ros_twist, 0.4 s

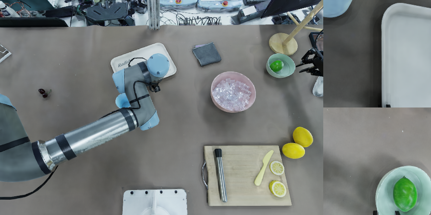R 632 -687 113, 25 17 -95, 79 54 30, 26. L 620 9 25, 30 12 -95, 87 36 32, 7. Camera 198 -31 823, 34 -1 -94, -2 -100 0

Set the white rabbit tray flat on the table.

right_twist: {linear: {x: 0.000, y: 0.000, z: 0.000}, angular: {x: 0.00, y: 0.00, z: 0.00}}
right_gripper: {position: 0.026}
left_twist: {linear: {x: -0.004, y: 0.000, z: 0.023}, angular: {x: 0.17, y: -0.36, z: 0.00}}
left_gripper: {position: 0.000}
